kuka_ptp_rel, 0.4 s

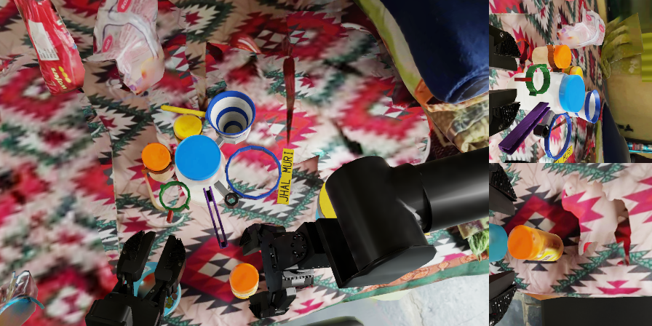R joints -68 -45 92 -135 107 -63 13, 238 -19 92, 4 40 -91, -100 9 0, 68. L joints -21 72 -86 -135 40 -10 48, 318 109 151, 84 -39 -39, -42 -91 -2, 23. Camera 158 6 865, 34 -8 -94, -23 -97 0

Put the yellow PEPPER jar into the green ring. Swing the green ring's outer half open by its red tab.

R: PTP_REL {A1 1.01, A2 1.34, A3 1.03, A4 1.74, A5 1.80, A6 0.87, A7 -0.18}
L: PTP_REL {A1 -0.70, A2 -1.78, A3 0.45, A4 1.96, A5 0.94, A6 0.34, A7 -0.66}
L: GRIP(22.2)
